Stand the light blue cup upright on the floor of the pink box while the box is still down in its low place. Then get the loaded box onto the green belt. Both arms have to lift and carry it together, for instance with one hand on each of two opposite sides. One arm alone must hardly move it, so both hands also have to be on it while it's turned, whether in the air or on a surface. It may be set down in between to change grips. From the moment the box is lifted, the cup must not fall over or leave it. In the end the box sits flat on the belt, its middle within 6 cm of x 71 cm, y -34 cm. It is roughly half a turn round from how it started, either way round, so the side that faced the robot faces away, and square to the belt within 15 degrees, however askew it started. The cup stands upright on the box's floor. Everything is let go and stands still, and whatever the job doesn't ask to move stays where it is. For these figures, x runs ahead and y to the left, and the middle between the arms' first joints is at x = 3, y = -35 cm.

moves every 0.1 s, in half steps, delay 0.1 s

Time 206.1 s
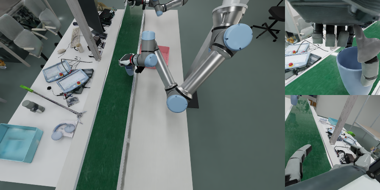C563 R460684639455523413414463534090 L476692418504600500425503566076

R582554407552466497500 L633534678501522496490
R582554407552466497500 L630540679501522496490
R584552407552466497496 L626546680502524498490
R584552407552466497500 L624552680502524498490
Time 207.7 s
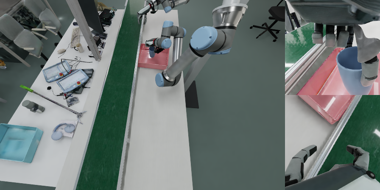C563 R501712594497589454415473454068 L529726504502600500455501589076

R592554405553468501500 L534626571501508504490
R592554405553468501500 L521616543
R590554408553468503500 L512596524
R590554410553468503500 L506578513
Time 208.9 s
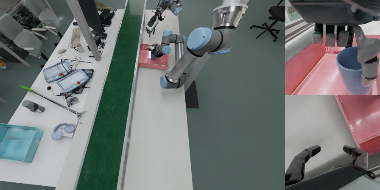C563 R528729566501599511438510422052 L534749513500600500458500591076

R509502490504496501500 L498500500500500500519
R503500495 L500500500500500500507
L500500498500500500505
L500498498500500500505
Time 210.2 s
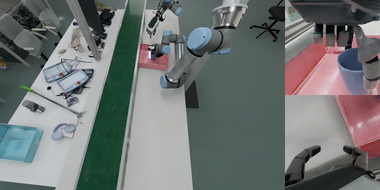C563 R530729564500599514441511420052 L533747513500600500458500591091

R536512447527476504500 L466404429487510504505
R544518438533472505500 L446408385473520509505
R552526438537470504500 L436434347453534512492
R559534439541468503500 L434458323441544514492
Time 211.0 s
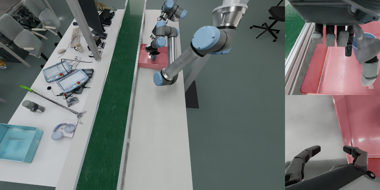C563 R541736552491591541459534415052 L523736483488593466483532593072

R529544489531482501500 L504546442451540500483
R519538495522488500500 L506546463463530498492
R512526498514492500500 L505534479477518498500
R506518499508496499500 L506524489486512498500
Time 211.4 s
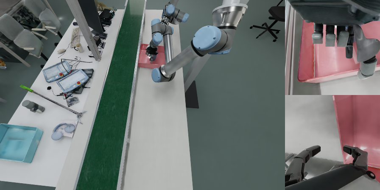C563 R544741550487585551465544417052 L523741476481585451497549587049

R504510499 L503514495492506499500
R502506500 L504508497
L502506500
L502504502
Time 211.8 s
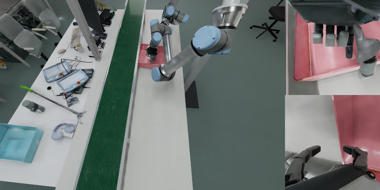C563 R544742550487584552466545418052 L523742475480584449500552585049

hold
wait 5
R500510498 L497510496
R499522494 L497522494
R499546492 L497546492
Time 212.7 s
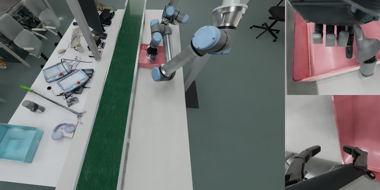C563 R545743550488584552466546418052 L523743475480583449500552585049

R499568494 L497568492500502500500
R499578496 L497578492
R500580498 L499580494
R500568500 L499568496
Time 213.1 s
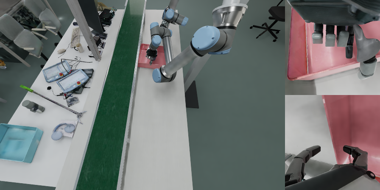C563 R545751549487584552466546418052 L523751475480583449500552585049

R500554500 L499556496
R500536500 L500538498
R498524500 L500526498
R498514500500502502485 L500514498500500500484
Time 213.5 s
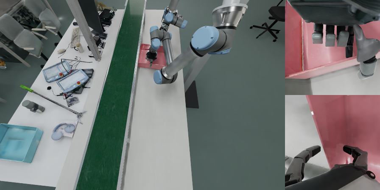C563 R545757549487584552466546418052 L523757475480583449501552585049

R498508502500502502485 L500508498500500500484
R500504502500502500482 L500504498500500500480
R500502502500502500490 L500502498500500498491
R500500502500500500485 L500502498500500498486
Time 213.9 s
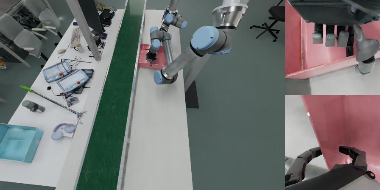C563 R545758549487584552465546418019 L523758474480583449501552585018

R500500500500500500495 L500500498500500498495
R500498500500500500487 L500498498500498500487
R501498504500500500493 L497496496500498500493
R501498504 L497496496
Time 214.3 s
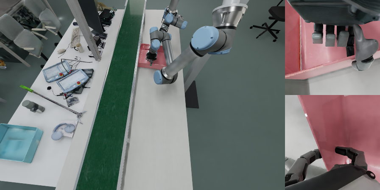C563 R544758549487585552465545418009 L523758475480584449501552585009

R501498504 L497496494
R503494504 L499494496
R507492503 L503490495
R519480503 L515480495
R529470505 L526470496
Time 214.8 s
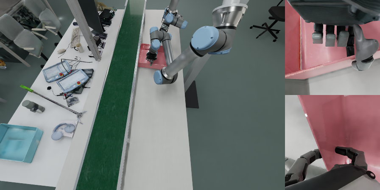C563 R545757549487585552465545418009 L524757475481584449501552585009

R533470505 L530470497
R532472507 L530472497
R523480506 L522480498
R515488506 L514486498
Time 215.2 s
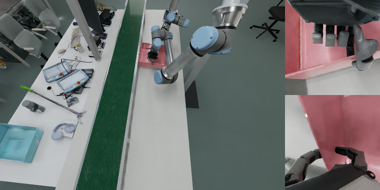C563 R548754549487585552465545418009 L527754475481584449501552586009

R509492507 L508492497
R505496505 L504494497
R503496506 L502496498
R503498506 L502496498
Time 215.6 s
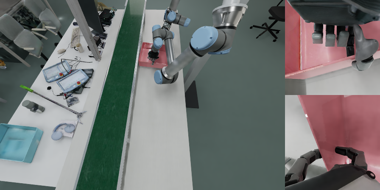C563 R549753549487585552465545418009 L528753475481584449501552585009

R503498506 L500498498
R503498506 L499498496
R501498506 L499498496
R501498506 L499498496
R501498506 L499498496
R501498506 L499498496
R501498506 L499498496
R501498506 L499498496
R503496504502496500497 L510496500498496502496
R505494503502492500497 L523492502498492502496
R499492508502480500497 L547490500498480500496
R492490513502470500497 L569488501500470500496
R476490516500454500497 L596488502500454500496
R464490516500440500497 L618490502500442502496
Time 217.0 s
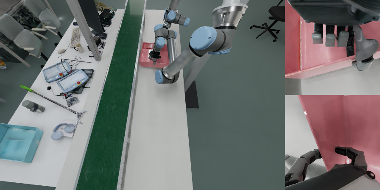C563 R549753550483584551473546415009 L534753475485583447493553585009

R453490512500430500497 L637492509502432502496
R446492505498424500497 L649492516502424502496
R444492495498420500497 L654494525502420502496
R443494487498416500497 L658492534502418502496
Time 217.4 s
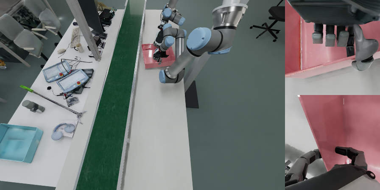C563 R544752552470584545498546411009 L551752475501583444469553579009

R445496477498416500497 L653494543502418502496
R448496468498418500497 L648494550502420502496
R458500465498424500497 L633498553502428502496
R465504463498432500497 L618504553502436502496
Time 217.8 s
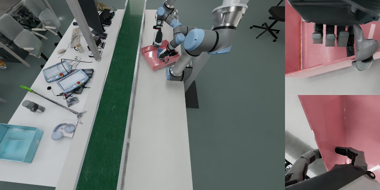C563 R538752550456584532528546416009 L570753480520583448444553563009

R483514470498450500497 L593514545503452504496
R496524476498464500497 L573526536502466502496
R503528483498478500497 L547528525500478502496
R504528489498486500497 L529530517500488502496
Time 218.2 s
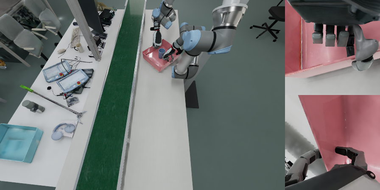C563 R536755547451584522544546423009 L581755484529583453432553552009

R505522491498492500497 L516522510500494502496
R505516495 L507514507
R503508495 L503508506
R503504495 L501504504
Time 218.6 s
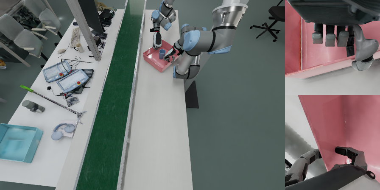C563 R536757546450584521546546424009 L583758485530583454431553550009

R503500495500498500540 L499502504502500500540
R503500495500498500540 L498500502502500500540
R502498498500498500534 L498498502502500500534
R500498498500500500514 L498498500500500500514
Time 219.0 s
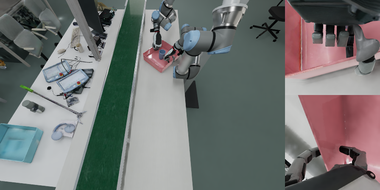C563 R536758546450584520547546424037 L583758486530584454431552550038

R500498498500500500509 L498498500500500500509
R500498498500500500505 L498498500500500500505
R500498500500500500505 L498498500500500500505
R500500500500500500505 L500498500500500500505
R500500500500500500505 L500498500500500500505
R500500500500500500505 L500500500500500500505
L500500500500500500505
hold
R500484500 L500484500
R500466500 L500468500
R500424502500502500500 L500424498
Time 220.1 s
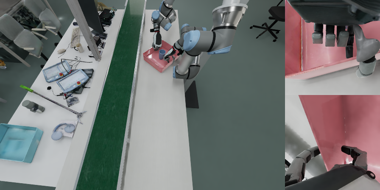C563 R536757546450584520547546425041 L583757486530584454431552550042

R501384504498504500500 L497388496500504500500
R529382526498530498500 L470384477498528502500
R556390545499554496500 L442394457498552502500
R587420558499578494500 L413424444498574502500
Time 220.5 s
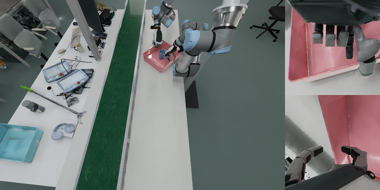C563 R538744547452585523542545422042 L581744484527584452434552554042

R608448565499592492500 L390450439499588504500
R625470556497600492500 L375472446499596504500
R636484548495604493500 L365484456499600506500
R641490533493606493500 L355492472499602506500
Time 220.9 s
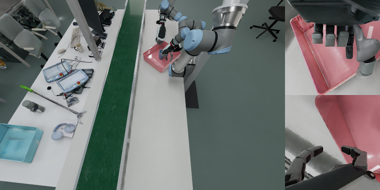C563 R551739554467586539511545411042 L568739477508583445457553573042

R645494520493606493500 L349496485499602506500
R647498504493606495500 L348500503501602506500
R648500489491606495500 L347504518501602506500
R645504469491606497500 L350510535501602506500
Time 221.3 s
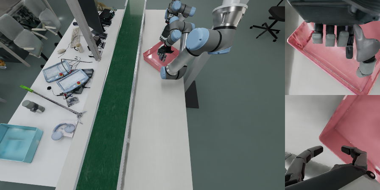C563 R569739556489587548472543414042 L551738476482583447490552585042

R640508452492606499500 L352514549503602506500
R624510441492596499500 L368520557503594506500
R608514433492588501500 L381520565503584504500
R583510437492566503500 L410518556503566504500
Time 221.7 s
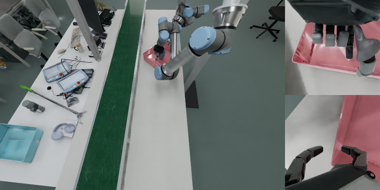C563 R586741551512588545439542433042 L534740482461582459524552582042

R560510447492550503500 L433516546502550502500
R538506463494532503500 L457512532502532502500
R520504476496518503500 L475508518500520500500
R510502488498510502500 L486504511500510500500
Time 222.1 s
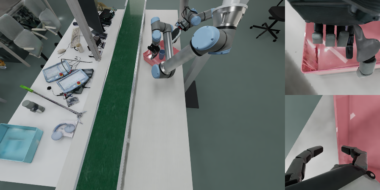C563 R593742545519590540426540446042 L527742487453582468539552576042

R505500493 L493502505
L496502503
hold
hold
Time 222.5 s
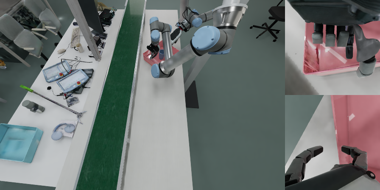C563 R594742544519590539425539447042 L526742488452582469541552575042

hold
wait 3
R500512498 L498512500
R499526496 L496524501
R499550496500502498500 L496548499500502500500
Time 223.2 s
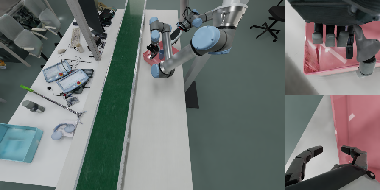C563 R594743544519590539425539447042 L525743488452582470541552575042

R498570498 L496572499
R498578498 L498580498
R498582500 L500582498
R498568500 L502570498
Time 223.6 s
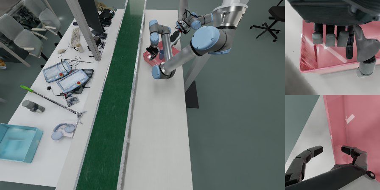C563 R594751543520590539425540448042 L524751488452582470542552575042

R498556500 L502556498
R498538502 L504540499
R500524502 L504526499
R500514502500502500488 L504516499500500500488
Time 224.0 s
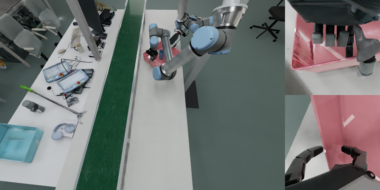C563 R594757543520590539425540448042 L524757488452582470542552575042

R500508502500502500488 L502510498500500500488
R498504500500502500480 L502506498500500500481
R498502500500500502488 L502504498500500500489
R498500500500500502487 L502500500500500500487
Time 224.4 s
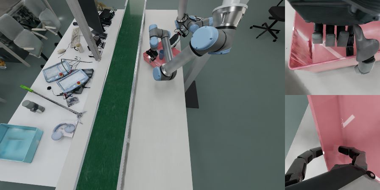C563 R594758543521590539424540448018 L525758488452582470542552575018

R498498500500500502494 L502498500500500500494
R500498500500500500487 L500498500500500500487
R502498500500500500493 L500496500500500500493
hold
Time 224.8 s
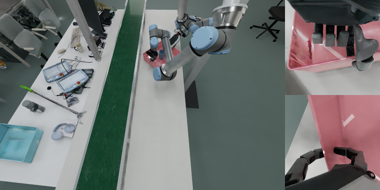C563 R594758543520590539424539448006 L525758488452582470541552575009

hold
R500494500 L502494502
R502492502 L503492504
R503480506 L503480506
R503470508 L504468510
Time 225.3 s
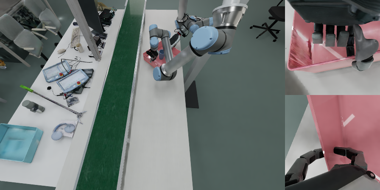C563 R594757544520590539424539448005 L525757488452582470542552575008

R500470510500496500500 L505470505500496500497
R494474513500494500500 L506474501
R494482511500494500500 L504482499
R495490507 L502488500
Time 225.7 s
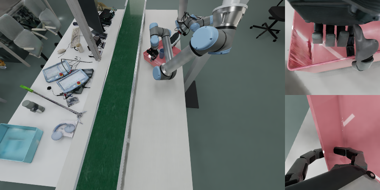C563 R594754545519590540425539447005 L526754488452582469541552575008

R497494505 L502494502
R498498502 L500496502
hold
hold
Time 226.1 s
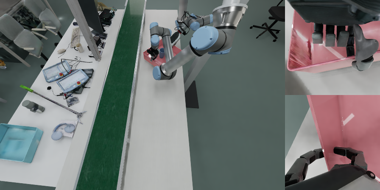C563 R594753545519590540425539446005 L526753488453582469540552575008

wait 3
R495498505500496500500 L504500497500494500497
R489498510500492500500 L507498493500490500497
R475496522500482500500 L517496481500480500497
R465494534500472500500 L530496471500472500497
R445494548500458500500 L546496458500458500497
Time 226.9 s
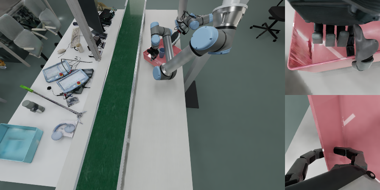C563 R592753547517590541428540443005 L527752487454582467536552578008

R428492557500446500500 L560496447500446498497
R413492559498436500500 L576498443500436498497
R400492559498428500500 L585498441500430498498
R391492553498424500500 L595498448500426500498
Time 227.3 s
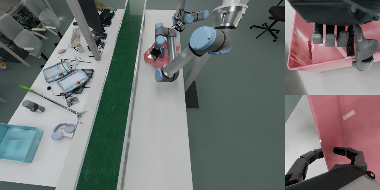C563 R583753555509589544443541428005 L534752481463582457517552584008

R386492546498422502500 L602498452500424500498
R382492536498422502500 L605498462500422500498
R381492526496422503500 L608498470502422500498
R379492514496422503500 L612500479502422500498
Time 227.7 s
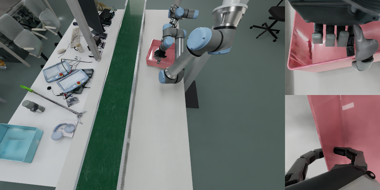C563 R570752561494589545469541414005 L546752475479582447490552585008

R377494506496420501500 L613500487502424502498
R378496496496420501500 L615500499502424502498
R380496488498420500500 L617500509502424502498
R385498479498422500500 L615500519502424502498
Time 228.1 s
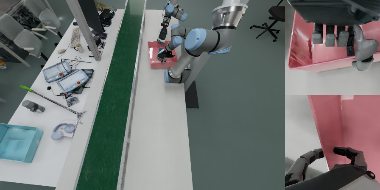C563 R555752562480590540498540409005 L561752473497582443463552577008

R387498470498424500500 L612502528502426502498
R403502466498430500500 L601506532502432502498
R414504462498438500500 L589508534500440502498
R440516468498452498500 L568520529500454502498
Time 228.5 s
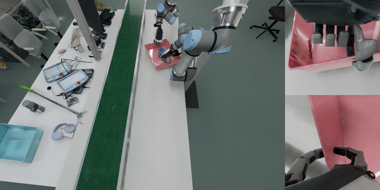C563 R542752559469589532526540412005 L574752476514582445442552562008

R461528472498466498500 L550530522500468502498
R478532479498478498500 L531532515500480502498
R491532485500488498500 L517532507500488502498
R498524490500494500500 L507524505500494500498
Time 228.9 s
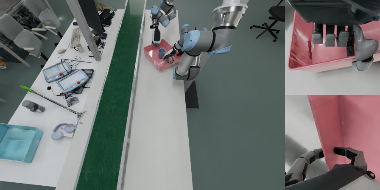C563 R537755557465590527537540416005 L580755479521582447434552554008

R501518494 L502518502
R505512493 L500512500
R505508495 L498508500
R505506495500498498540 L498506500500500500540
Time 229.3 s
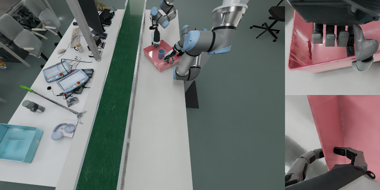C563 R537757556464590527538540416005 L581757479522582447434552554008

R505504495500498498540 L496504501500500502540
R506504497500498498537 L496502499500500502535
R504502499500500498517 L497502496500500502515
R504502499500500498511 L499502496500500500509
